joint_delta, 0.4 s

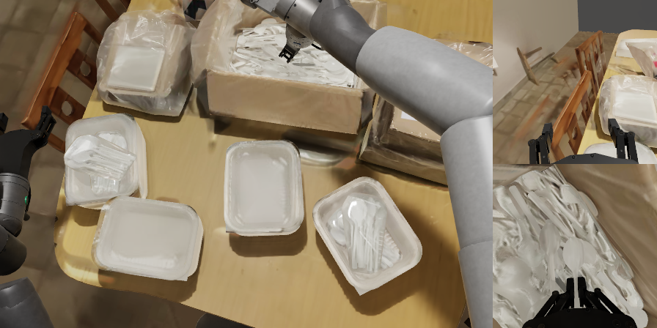R joints 83 18 -118 -38 83 50 10, 647 -242 89, 35 -9 -93, 51 -81 27, 5. L joints -8 16 -6 -102 -12 36 -14, 593 285 237, 95 -16 -26, -16 -99 0, 72. Camera 141 -48 916, 33 -2 -94, -30 -95 -9

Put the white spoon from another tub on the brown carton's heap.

R491489494524493490511495
